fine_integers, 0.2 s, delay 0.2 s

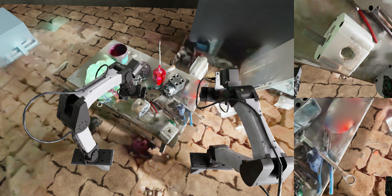R 268 -280 208, 51 5 -86, -5 -100 -8, 93. L 278 96 141, 3 -23 -97, -8 -97 23, 94. Camera -172 25 876, 53 1 -85, 3 -100 1
26778,-28046,20753,-29638,1006,-8168,9336,27772,9576,14112,29040,-1160,647,9376

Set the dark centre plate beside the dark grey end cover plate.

25141,-33099,21612,-29400,2367,-8067,9400,33730,4961,12839,27998,-6798,3362,9397
